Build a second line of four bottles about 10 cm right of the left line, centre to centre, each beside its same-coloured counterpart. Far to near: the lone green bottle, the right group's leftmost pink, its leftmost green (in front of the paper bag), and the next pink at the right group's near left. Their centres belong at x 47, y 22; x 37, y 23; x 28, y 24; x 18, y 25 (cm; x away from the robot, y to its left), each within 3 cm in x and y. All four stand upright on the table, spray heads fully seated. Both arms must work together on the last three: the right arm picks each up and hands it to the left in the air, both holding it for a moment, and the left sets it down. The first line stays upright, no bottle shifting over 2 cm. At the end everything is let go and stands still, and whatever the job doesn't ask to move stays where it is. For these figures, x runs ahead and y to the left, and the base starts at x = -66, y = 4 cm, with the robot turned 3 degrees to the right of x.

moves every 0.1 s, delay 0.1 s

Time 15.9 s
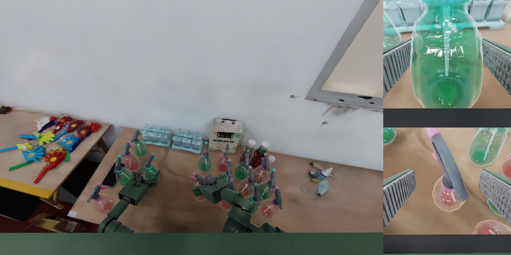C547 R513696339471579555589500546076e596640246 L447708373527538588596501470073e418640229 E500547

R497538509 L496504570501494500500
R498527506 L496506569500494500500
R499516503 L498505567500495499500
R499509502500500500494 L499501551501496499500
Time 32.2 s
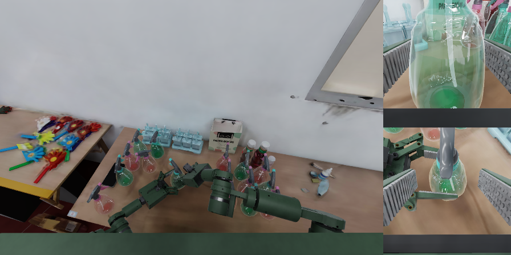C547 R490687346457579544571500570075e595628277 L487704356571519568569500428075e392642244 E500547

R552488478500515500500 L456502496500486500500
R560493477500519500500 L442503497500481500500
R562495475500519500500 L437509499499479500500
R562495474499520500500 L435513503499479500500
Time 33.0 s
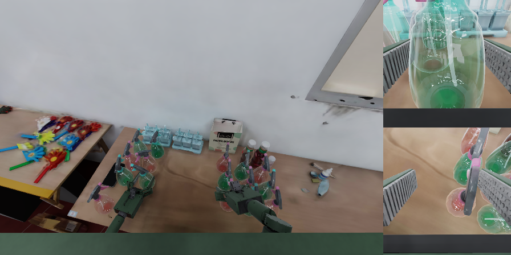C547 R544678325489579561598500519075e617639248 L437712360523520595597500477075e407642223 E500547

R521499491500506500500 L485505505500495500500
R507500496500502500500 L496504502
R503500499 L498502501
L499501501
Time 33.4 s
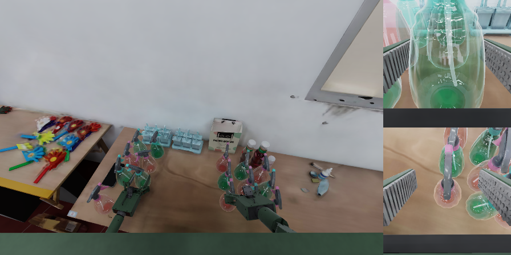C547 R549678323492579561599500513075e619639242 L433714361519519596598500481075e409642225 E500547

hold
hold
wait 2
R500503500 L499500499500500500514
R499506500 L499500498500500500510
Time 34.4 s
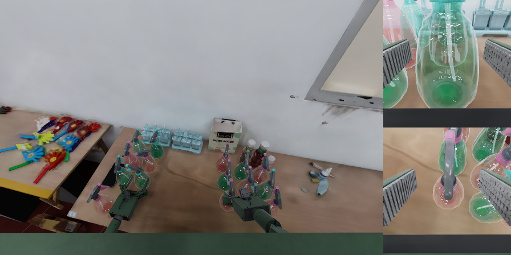C547 R548691325492578562599500513075e621639241 L432709352519519596598500481082e406640215 E500547

R501541511 L512483461499509500500
R501536510 L530485472500515500500
R500526507 L549489486500521500500
R500516504e495501498 L563492496500527500500
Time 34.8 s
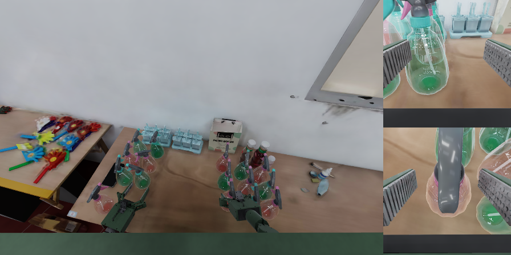C547 R548706329492579561599500513075e622638242 L445703340539520590592499460082e395638207 E500547

R500509503499500500494e496501497 L562491501501527500500
R500504501499500500494 L559492502501525500500
R500501500500500500487 L541493502501518501500
R500500500500500500487 L523495502501511501500
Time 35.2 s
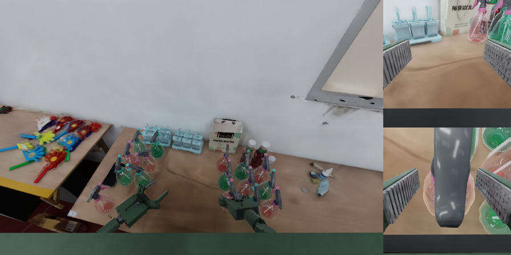C547 R548709330492579561599500512065e621639241 L469700340568519570572500430082e379640223 E500547

R500500500500500500487 L511497501500505500500
R500500500500500500487 L502498501
R500496499500500500487
R500492498500500500494
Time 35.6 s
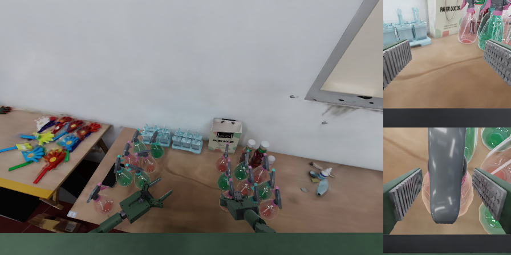C547 R548709330492579561599500513061e621639241 L472700340571520567569500427082e376640228 E500547

R499484495500500500494
R499477492500500500494
R498482494500500500504
R498489497
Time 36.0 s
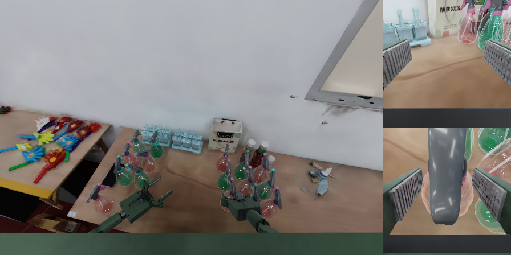C547 R548702328493579561599500512061e621639240 L472699340571519567569500427082e376640228 E500547

R499495499
hold
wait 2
R496500502500499500500
R492500504500498500500
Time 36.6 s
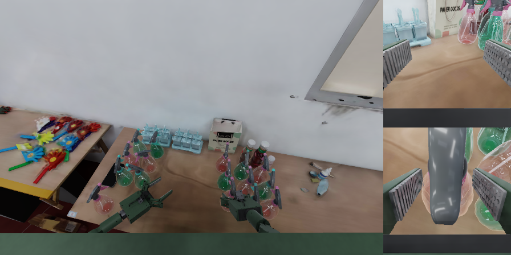C547 R547700327492579561599500513061e620639241 L472699340571519567569500427082e376640228 E500547

R474500511500492500500
R458500517500487500500
R448499523501485501500
R440499526501483501500
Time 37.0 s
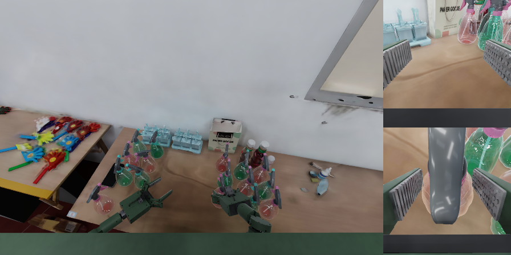C547 R530700334481579558595500530061e613638251 L472699340571519567569500427082e376640228 E500547

R438498527501482500500
R437497527501482500500
R438498527500483500500e463486535
R438498527500483500500e460482534
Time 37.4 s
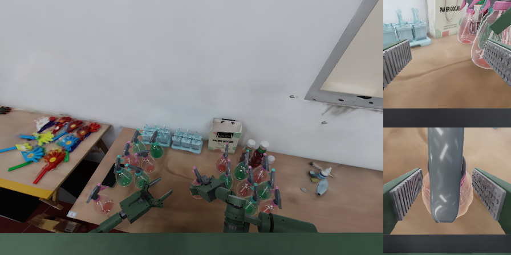C547 R505701344467579552585500553061e602634266 L472699340571519567569500427082e376640228 E500547

R445497523501484500500
R453498521501487500500
R471498513500492500500
R487497506500496500500
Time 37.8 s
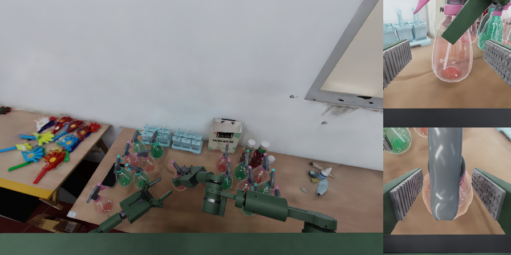C547 R483701352456579543571500571061e588627278 L472699340571519567569500427082e376640228 E500547

R495499503
hold
hold
hold
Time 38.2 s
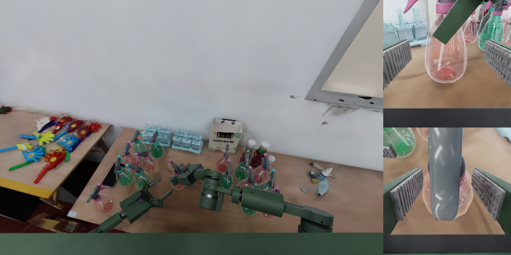C547 R481700354455579542569500572060e585625280 L472699340571519567569500427082e377640229 E500547

L502501503
L503502505
L512504515501500500500
L521507523
L526505526
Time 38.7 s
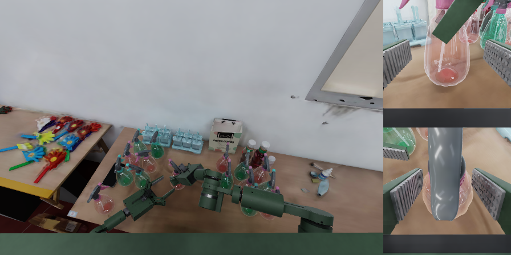C547 R481700354455579542569500572060e586625280 L477702346571519567569500427082e382641234 E500547

L527505526
L521503520
L514501514
L507500508500500500494
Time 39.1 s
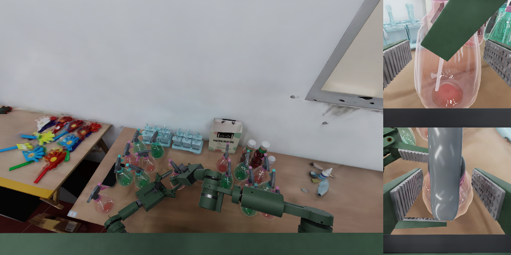C547 R481700354455579542569500572060e586625280 L486704354571519567569500427082e390642243 E500547

L503499504500500500494
L502500501500500500494
L501499500501500500487
L500499501501500500487
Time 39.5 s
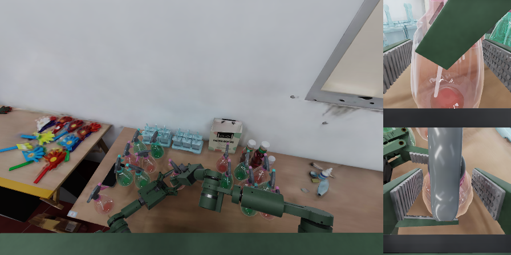C547 R481700354455579543569500572060e586625280 L487704355571519567569500427074e392642245 E500547

L500500501500500500487
L500500500500500500487
L500499500500500500494
R500500499500500500516 L500499501500500500494
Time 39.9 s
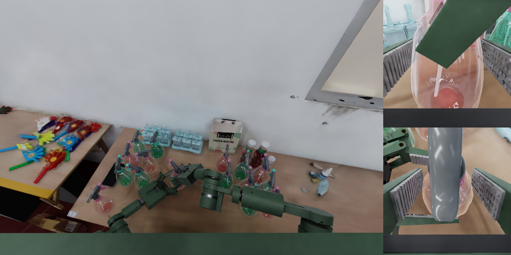C547 R481700354456579543569500572060e586625280 L487704355571519567569500427073e392642245 E500547

R500499499500500500516 L500500500500500500494
R504491495500500500513 L500500500500500500504
R509484492501500500505
R516476486501501501500 L499500500
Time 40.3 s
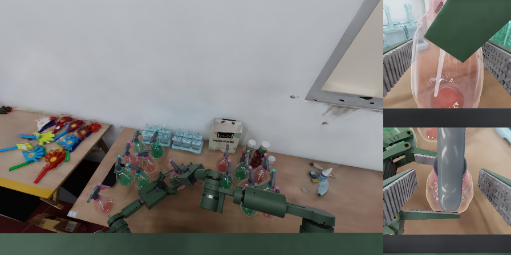C547 R483696352455578543569500572074e590627278 L487704355571519567569500427073e392643244 E500547

R522470480501502501500 L499500499
R528478475506507506500 L492499491500497500500
R533486470511512510500 L484500484500493500500
R528497472508510507500 L473502470499488500500
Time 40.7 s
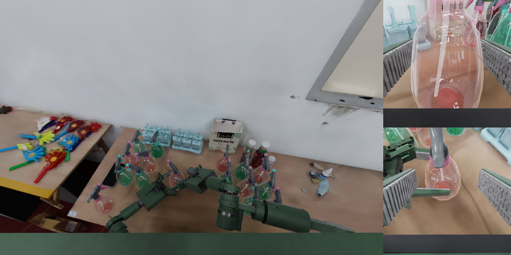C547 R493686343454572553575500566074e601632270 L484704353569519570571501430073e392643238 E500547

R519502479506507505500 L464501460499485500500
R510501490504504503500 L459503460499484500500
R503502497 L456502463499483500500
L453503472499482499500
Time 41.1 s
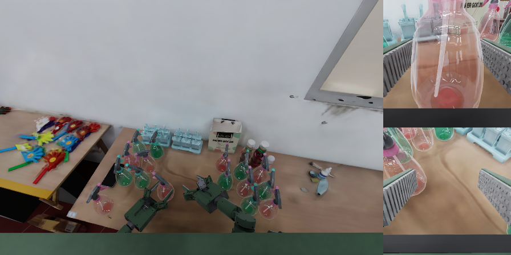C547 R499686336455564562581500559074e609638254 L465704336548519586587501451073e400640210 E500547

L451505482499482499500
L448508494499483500500
L446511503500483500500
L446512509500483500500
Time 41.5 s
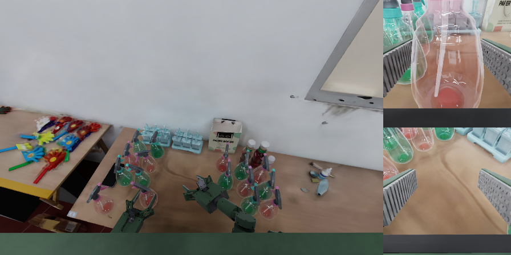C547 R499686336455564562581500559074e609638254 L442707333523519595597500477073e409635200 E500547

L446513514499484500500
L459510512500488500500
L473506508500492501500
L486504504500496501500
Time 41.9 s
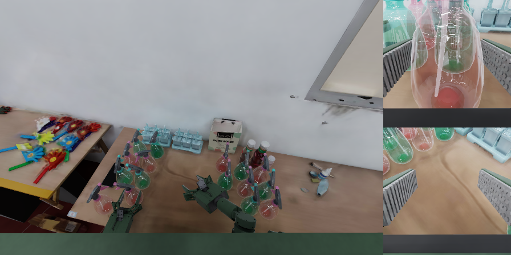C547 R499686336455564562581500559074e609638254 L425711337506520598600500494073e414636203 E500547

L497503501
L499503500
L499502500
hold
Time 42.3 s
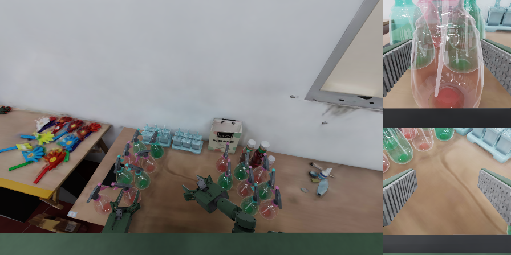C547 R499686336455564562581500559074e609638254 L423713338503519598600500497073e415636205 E500547

hold
hold
hold
L500500499500500499514
L499500498500500499513
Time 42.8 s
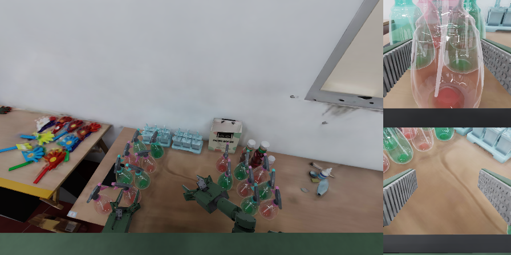C547 R499686336455564562581500559074e609638254 L423713338503519598600500497075e415636204 E500547

L499496485500500500510
L499490472
L498485455
L498480443
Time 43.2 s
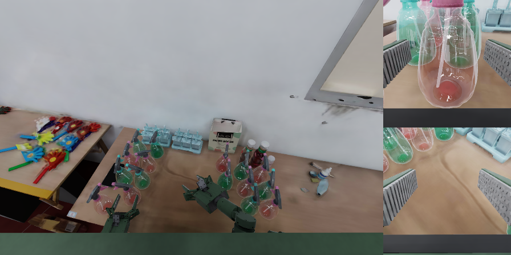C547 R499686336455564562581500559074e609638254 L422708326503519598600500497083e415632196 E500547

L498485451
L499489464
L500494481
L500499494
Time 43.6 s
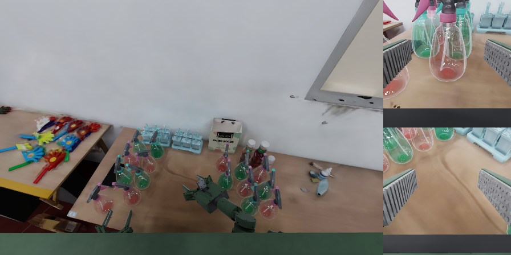C547 R499686336455564562581500559074e609638254 L421703310503519598600500497083e414624183 E500547

hold
hold
hold
hold
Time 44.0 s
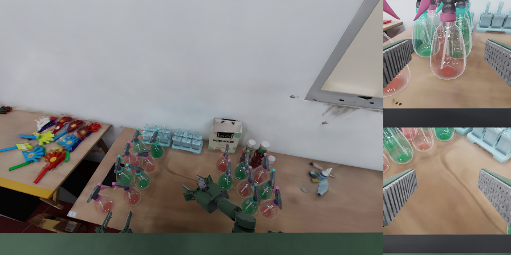C547 R499686336455564562581500559074e609638254 L421703310503519598600500497083e414624182 E500547

hold
hold
hold
hold
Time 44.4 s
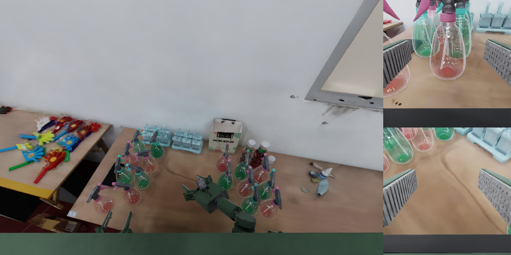C547 R499686336455564562581500559074e609638254 L422703310503519598600500497083e414624182 E500547

hold
hold
hold
hold
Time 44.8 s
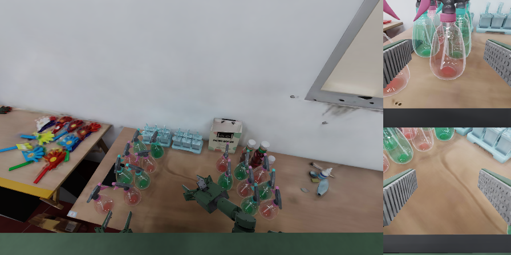C547 R499686336455564562581500559074e609638254 L422703310503519598600500497083e414624182 E500547

hold
hold
hold
hold
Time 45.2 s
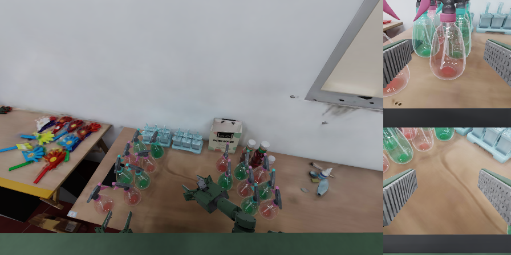C547 R499686336455564562581500559074e609638254 L422703310503519598600500497083e414624182 E500547

done
